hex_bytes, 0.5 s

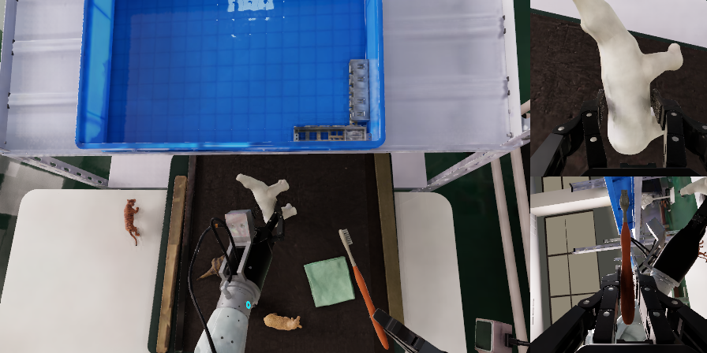R 118 553 -88, -78 -2 62, -10 99 -9, 13. L -73 784 120, 13 63 76, 97 -25 4, 48. Camera 895, -10 97 24, 99 10 0

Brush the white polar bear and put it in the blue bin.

800800800800800800FFF91A6F07F38F7834C61F88
